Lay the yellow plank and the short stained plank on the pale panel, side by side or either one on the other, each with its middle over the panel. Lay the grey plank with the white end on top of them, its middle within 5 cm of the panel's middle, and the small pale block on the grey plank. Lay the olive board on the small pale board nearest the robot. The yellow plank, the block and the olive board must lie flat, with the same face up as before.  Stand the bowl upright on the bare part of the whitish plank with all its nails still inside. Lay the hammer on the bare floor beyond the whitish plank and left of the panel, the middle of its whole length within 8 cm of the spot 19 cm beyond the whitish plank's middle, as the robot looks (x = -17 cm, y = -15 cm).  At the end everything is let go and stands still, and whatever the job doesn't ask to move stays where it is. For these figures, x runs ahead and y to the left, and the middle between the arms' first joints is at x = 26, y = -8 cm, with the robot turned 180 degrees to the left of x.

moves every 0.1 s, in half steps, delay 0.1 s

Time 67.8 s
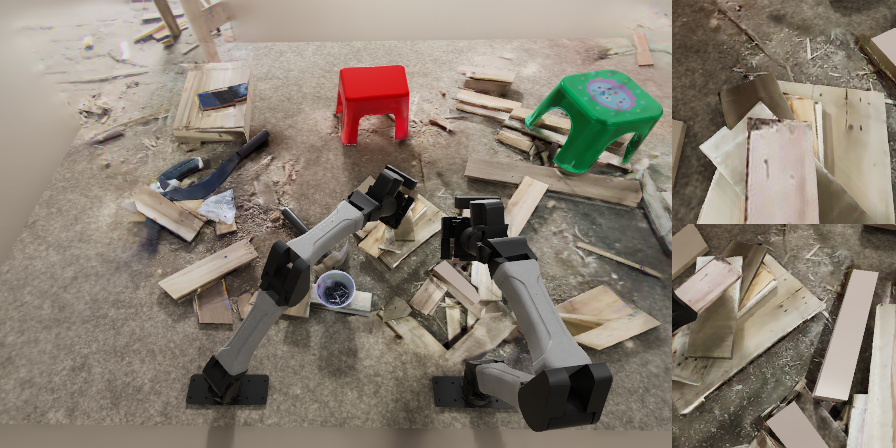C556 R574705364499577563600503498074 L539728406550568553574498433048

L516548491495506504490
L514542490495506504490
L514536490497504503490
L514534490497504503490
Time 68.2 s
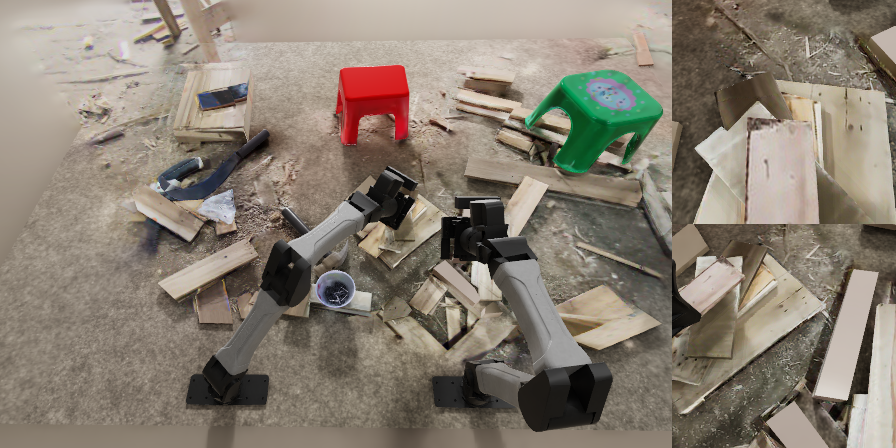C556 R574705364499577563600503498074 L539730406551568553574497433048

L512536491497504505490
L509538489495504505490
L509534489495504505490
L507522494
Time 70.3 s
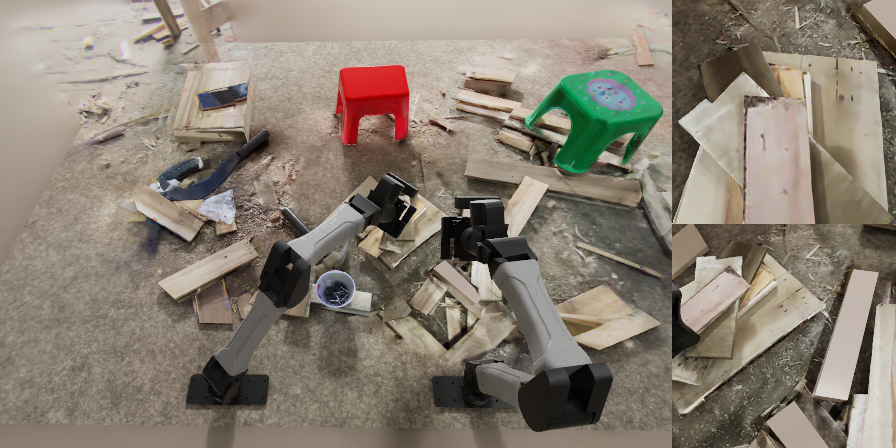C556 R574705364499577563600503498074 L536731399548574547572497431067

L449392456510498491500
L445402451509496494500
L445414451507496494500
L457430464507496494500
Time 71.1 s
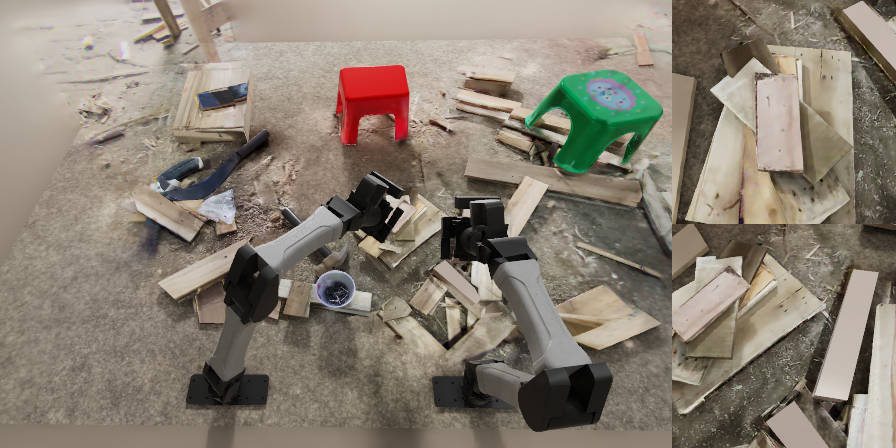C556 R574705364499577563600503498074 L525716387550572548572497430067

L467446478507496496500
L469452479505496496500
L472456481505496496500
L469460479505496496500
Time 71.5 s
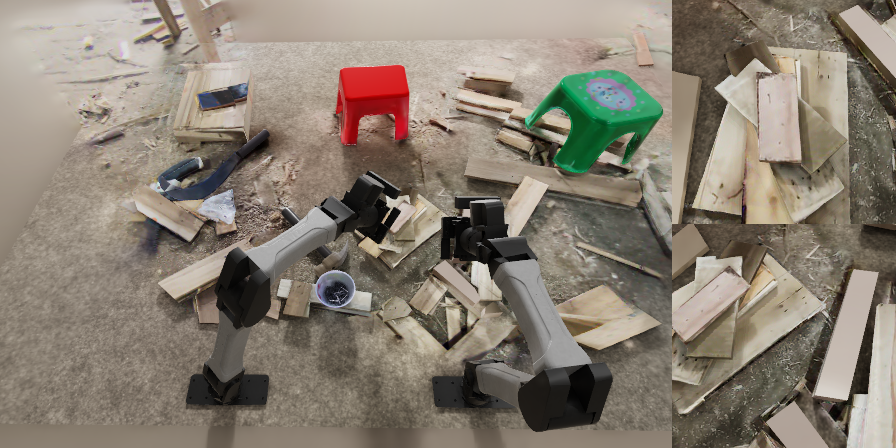C556 R574705364499577563600503498074 L523713385550571549572497430067

L469460479505496496500
L469458479505496496500
L473458485505496496500
L476460488505496496500
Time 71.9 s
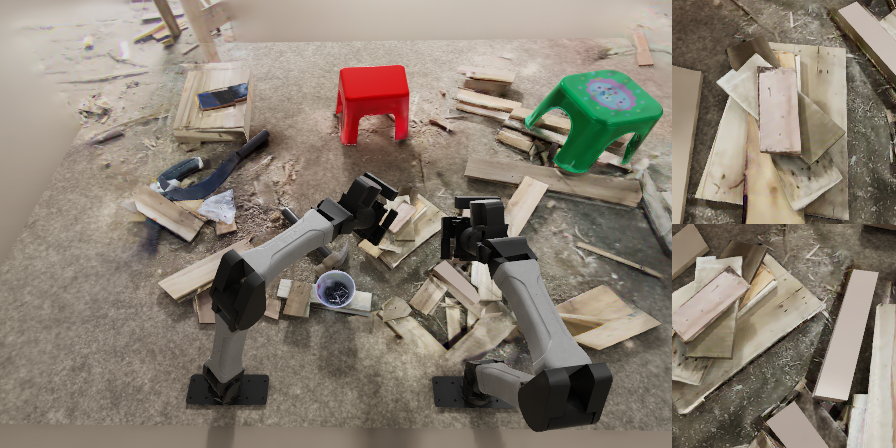C556 R574705364499577563600503498074 L521712383550571549572497430067

L478464487505496496500
L478468489503496497500
L478468489503496497500
L484466494505496496500
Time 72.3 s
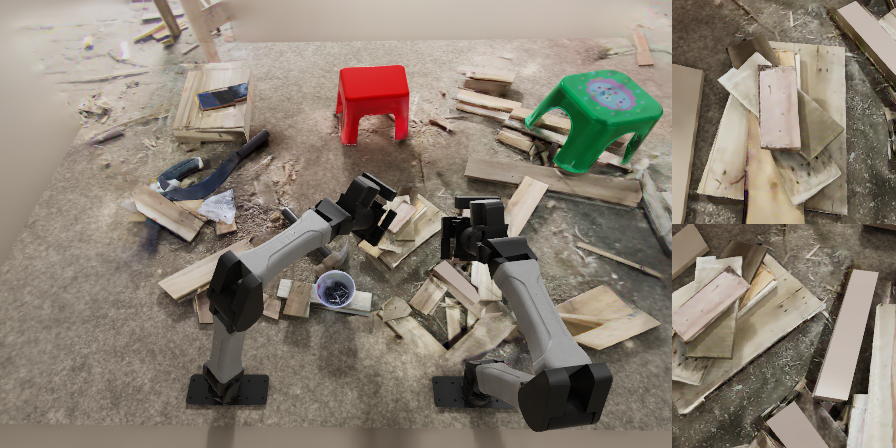C556 R574705364499577563600503498074 L520711382550571549572497430067

L489476497505498496500
L492490500
L497504503
L499508504
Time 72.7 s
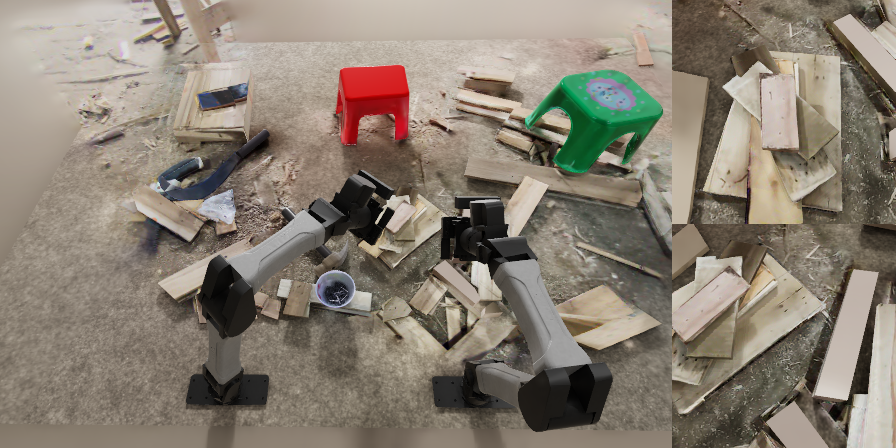C556 R574705364499577563600503498074 L518706381552569550572497430067

L500506506
L499504504
L499504504
L499504502
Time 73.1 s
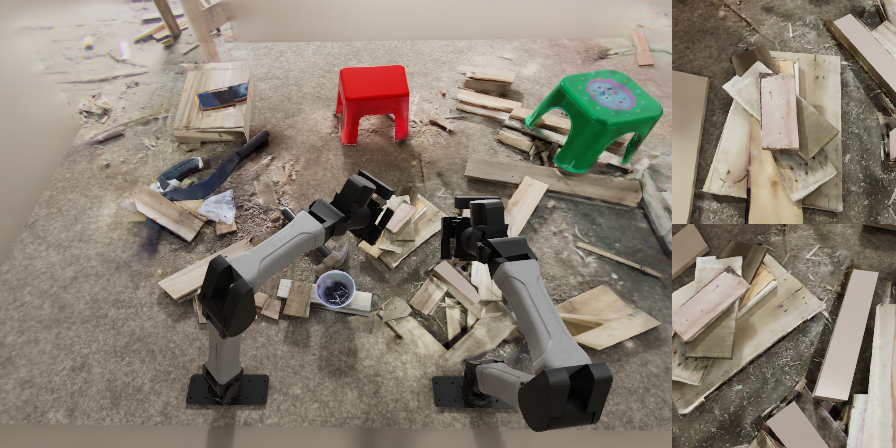C556 R574705364499577563600503498074 L519707381552569550572497430067

L501504502
L501504502
L501504502
L501504502
L501504502
L501504502
L501504502
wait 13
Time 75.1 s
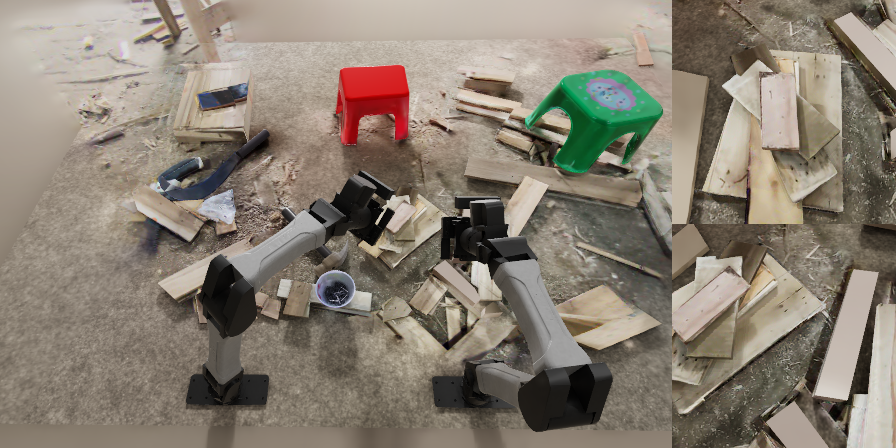C556 R574705364499577563600503498074 L519707381552569550572497430067

hold
hold
hold
hold
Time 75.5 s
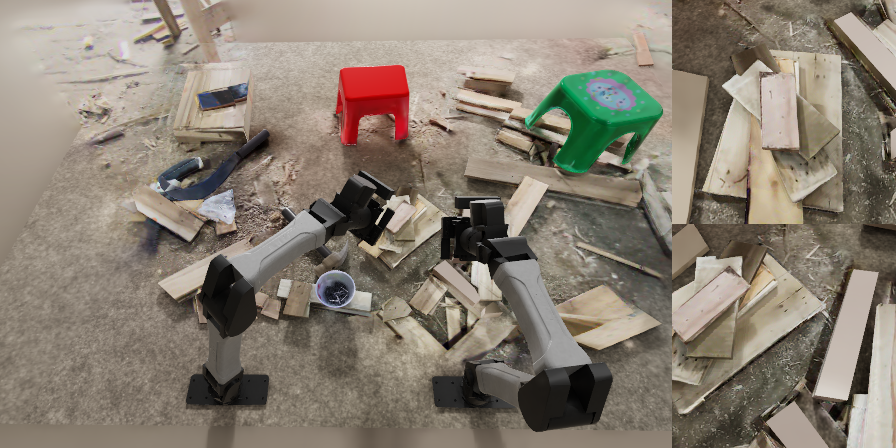C556 R574705364499577563600503498074 L519707381552569550572497430067

done
